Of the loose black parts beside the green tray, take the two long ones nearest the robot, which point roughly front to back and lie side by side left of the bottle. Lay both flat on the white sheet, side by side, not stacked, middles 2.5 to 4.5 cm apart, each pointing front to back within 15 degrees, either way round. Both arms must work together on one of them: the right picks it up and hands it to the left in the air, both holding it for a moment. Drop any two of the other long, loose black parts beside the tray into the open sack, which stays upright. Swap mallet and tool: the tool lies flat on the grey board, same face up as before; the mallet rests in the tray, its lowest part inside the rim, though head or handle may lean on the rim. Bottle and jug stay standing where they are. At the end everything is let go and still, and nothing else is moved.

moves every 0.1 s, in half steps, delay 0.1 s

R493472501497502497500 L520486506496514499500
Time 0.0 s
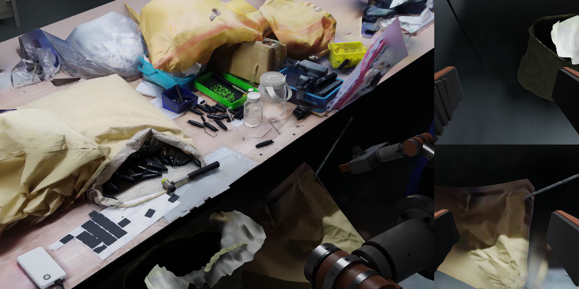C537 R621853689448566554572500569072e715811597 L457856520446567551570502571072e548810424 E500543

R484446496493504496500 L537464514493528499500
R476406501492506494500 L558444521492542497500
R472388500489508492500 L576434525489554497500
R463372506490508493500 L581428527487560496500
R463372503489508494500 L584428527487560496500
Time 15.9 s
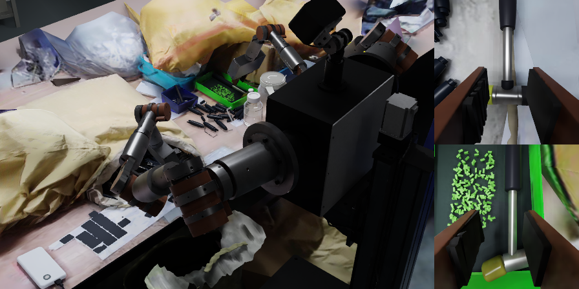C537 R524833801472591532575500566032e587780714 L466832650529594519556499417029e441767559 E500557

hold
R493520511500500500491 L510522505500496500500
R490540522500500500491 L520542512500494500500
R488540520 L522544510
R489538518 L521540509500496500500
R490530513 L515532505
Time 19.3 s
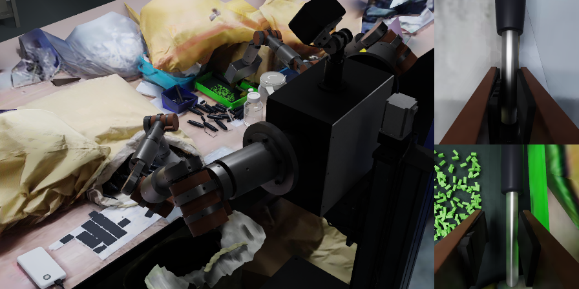C537 R521841808472590532576500565024e584773719 L471843653528594520559500419011e447770562 E500557

R495518504
R498508504
hold
R500500500502500499476
R500500500502500499476
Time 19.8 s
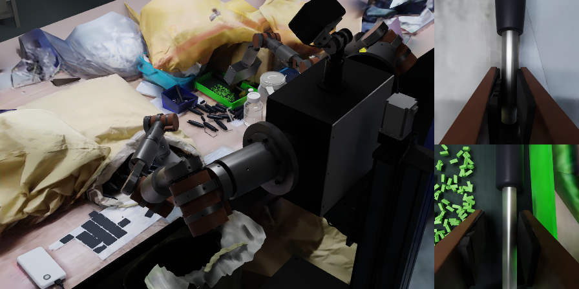C537 R521844809472590532576500565018e583772720 L471843653528594520559500419011e447770562 E500557

R500500500500500500488
R500500500500500500489
R500500500500500500489
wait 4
R505478490 L500478500
R511454482 L500454500
R507422484 L498438491
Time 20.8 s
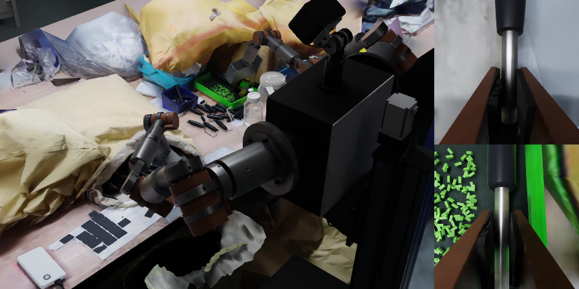C537 R522840808473590533575499566012e584773719 L471840653528594519559499419011e446769561 E500557

R500398484 L496428483
R479406457501490502490 L489428472
R463420429501482502490 L486430465
R456432411500478500490 L477440454501496502490
R453440406500478500490 L467454444501494502490e465518453
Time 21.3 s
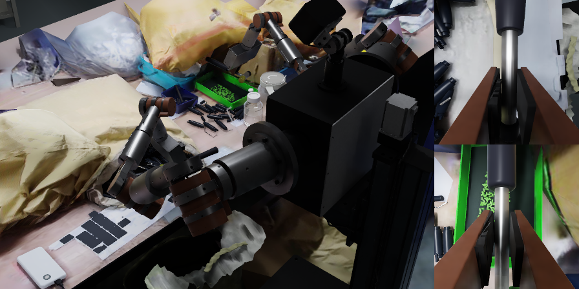C537 R519817795470591530570499572012e584777715 L469822646528594520559500419011e438768556 E500557

R454448400501474502490 L460468434500494500490e465524443
R457456395500470500490 L457480431500492500490
R466474387500466500490 L456484430500492500490
R469484381501460502490 L457484429500494500490
R477500378500456500490 L458486433500494500490
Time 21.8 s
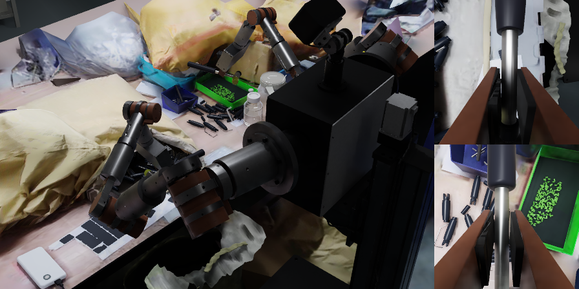C537 R507805767462590521547499588012e581782707 L459814628526594521564500423011e428772542 E500557

R479506381500456500490 L458486436500492500490
R482510381500456500490 L468490451
R482510381500454500490 L479494466
R485514381499456498490 L489498484
R487516380500456500490 L496500495
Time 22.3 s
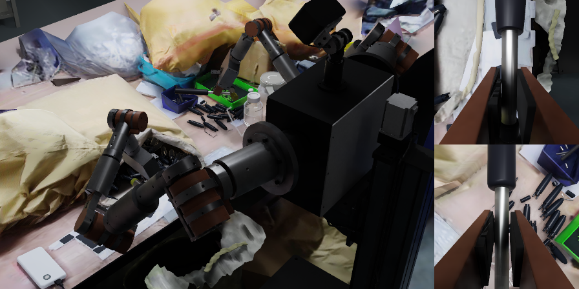C537 R501807734457590503505499600012e583789699 L450811615525594522567500426011e422773530 E500557

R492522380500456500490
R498532381499456498490
R502538382500456500490
R508544386500460500490
R513550386499460498490
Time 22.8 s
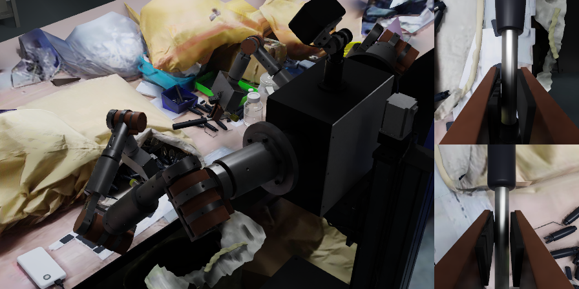C537 R500815702460591485464499593012e586795690 L450811615525594522567500426011e421773529 E500557

R514552390500460500490e526520475
R514554390500460500490e526520475
R515556395500462497490
R510562428499476498490
R506570458500486500490
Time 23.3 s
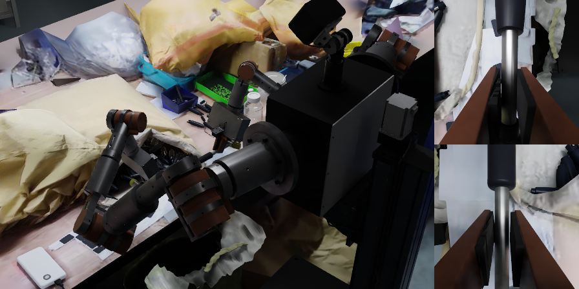C537 R503829673468591472433499574012e592800682 L450811615525594522567500426011e421773529 E500557

R506566482500494500490
R503556495
R503542497
R504528499
R502512499
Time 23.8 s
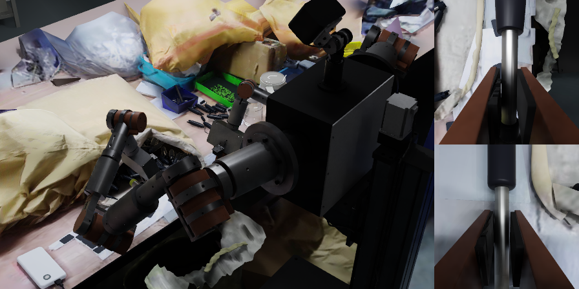C537 R503843670469591471430499572012e597803678 L450811615525594522567500426011e421773529 E500557

hold
hold
hold
R501502502500500500529
R500500500500500500529
R500500500500500500517
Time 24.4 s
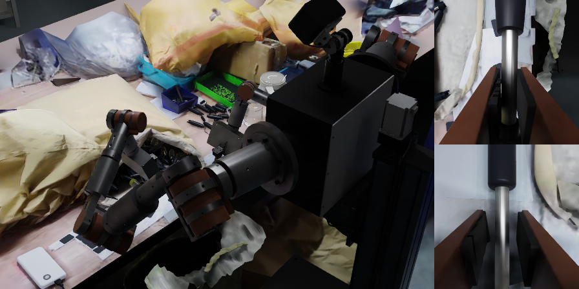C537 R503844670469591471430499572031e598803678 L450811615525594522567500426011e421773529 E500557

hold
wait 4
R500474500
R500448500
R484420487500500500506
R472402474498502501506
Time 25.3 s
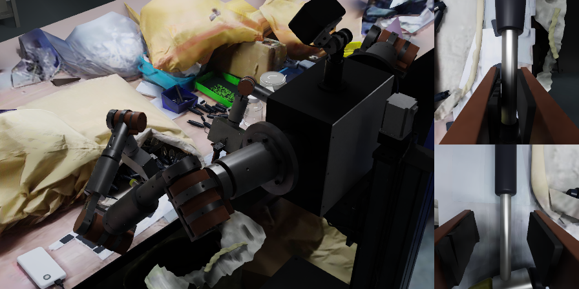C537 R503837669470591471430500572042e595802678 L450811615525594522567500426011e422773529 E500557

R456398458497502505500 L520508517
R450408448497504505500 L538516536
R454420450497504505500 L561524556
R459430456 L578528570
R473452468498502504500 L576526564
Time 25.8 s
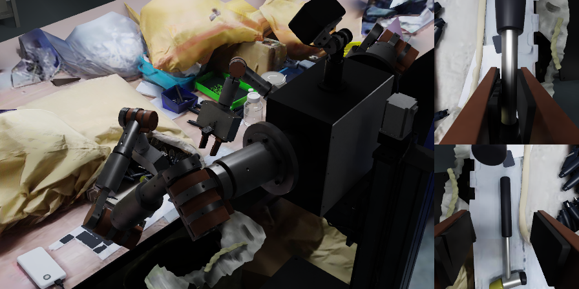C537 R493814658466589469432500574046e580795675 L459815624525594523568500426011e427775537 E500557

R479466478 L568522561
R490484488 L546518542
R497494497 L533512527
L517504514e520510512
L504500505e513508502
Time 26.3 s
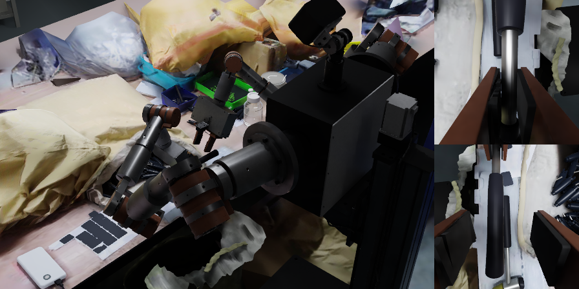C537 R489807654464588469433499574046e574792672 L473820636525594522567499426011e437776548 E500557

hold
hold
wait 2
R494522484
R488544471
R490548469
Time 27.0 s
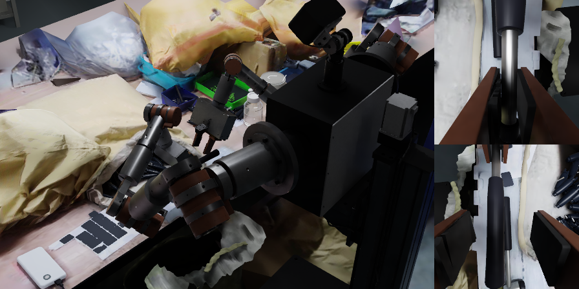C537 R488810652464588469433499574046e575793671 L473820636525594522567499426011e438776548 E500557

R489544475
R490534482
R492526488
R498512494500500500460e502500509
R500504497500500500460e502500512
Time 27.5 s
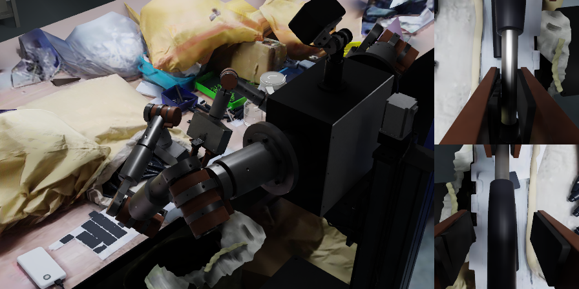C537 R485819647464588469433499574035e577795667 L473820636525594522567499426011e438776548 E500557

R501502502500500500475
R500500500500500500478
R500500500500500500478
R500500500500500500478
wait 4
L500500500500498500530
L500500500500498500530
L500500500501502502518
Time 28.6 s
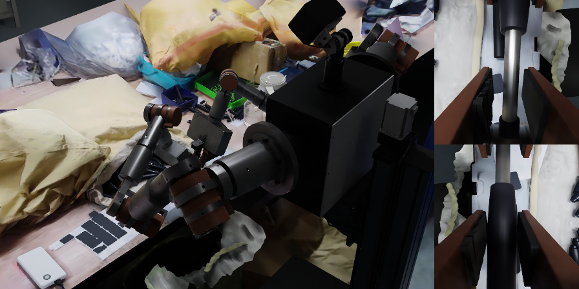C537 R486820647465588469433499574023e578795668 L473820636525594523569499428031e439777548 E500557

hold
hold
hold
hold
hold
L495480494
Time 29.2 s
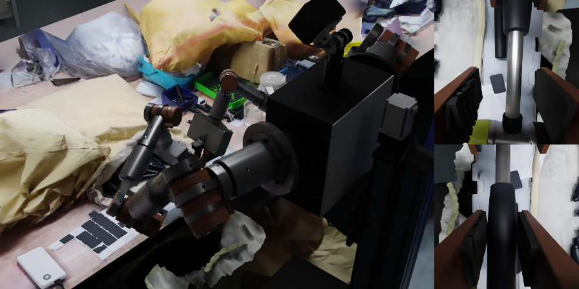C537 R486820647465588469433500574023e578795668 L473819636525594523569500427040e438776548 E500557

L490458488502502499500
R512494524500502500490 L482448489509506489500
R525488547500504500490 L476446487517508480500
R539482580500510500490 L478462487517506483500
R550478599500514500490 L487478490511504488500
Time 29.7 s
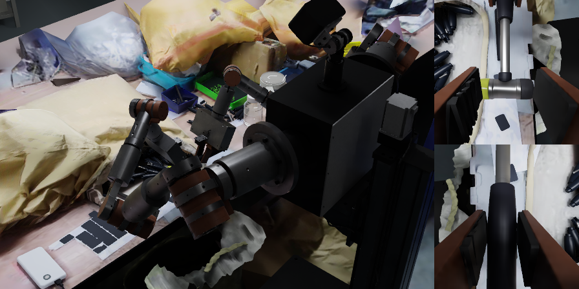C537 R489817653464588470435500576023e580796672 L469808634534589530565500424040e433776544 E500557

R545480611502520499490 L492490496505502493500
R539480614502524499490 L496500498
R534480618500528500490 L500500500
R530480622500532500490
R529482620502534499490
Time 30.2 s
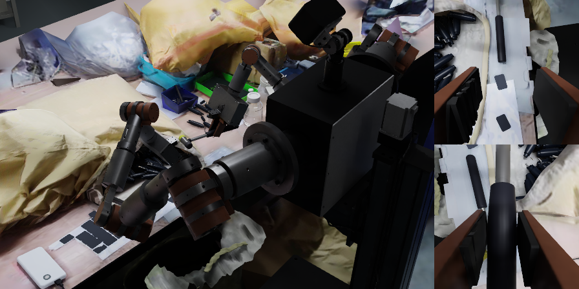C537 R500811683459588478453500588023e587797685 L468806633538586532564500423040e432777540 E500557

R527480619501534502490e524492553
R524480621501534502490e523488554
R524482621502532499490
R519484621500532500490
R511488622500534500490
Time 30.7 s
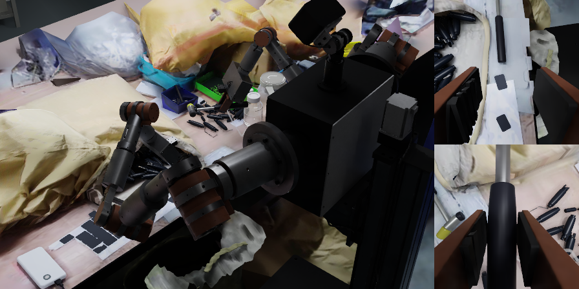C537 R507806715454588492482500598023e592794698 L468806633539586532564500423040e432777540 E500557

R507492623500534500490
R503494621500532500490
R500494623500532500490
R497496623500532500490
R498500625500532500490
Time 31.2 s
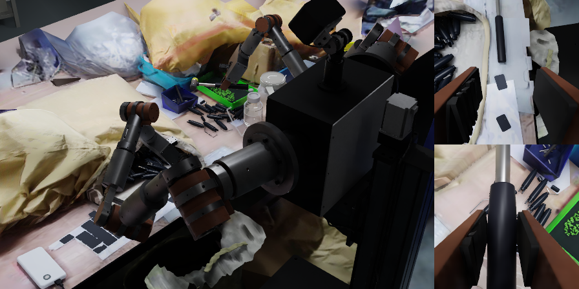C537 R508805749454588507514500599023e591788707 L468806633539586532564500423040e432777540 E500557

R505506620500530500490
R512522616500526500490
R519536615500522500490
R529556599499516498490
R535564596500512500490
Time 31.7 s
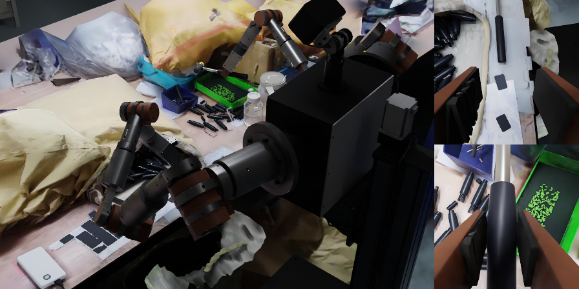C537 R511811780457588518538499593023e590781715 L468806633539586532564500423040e432777540 E500557

R533562582500510500490
R529556565499508498490
R522540547
R516526531498504501490
R506512516
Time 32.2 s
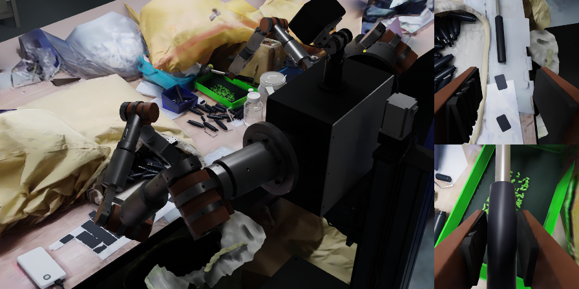C537 R519825798458588521544500590023e592777721 L468806633539586532564500423040e432777540 E500557

R501504502
hold
hold
R498522510
R494544518500502500490
R492550515
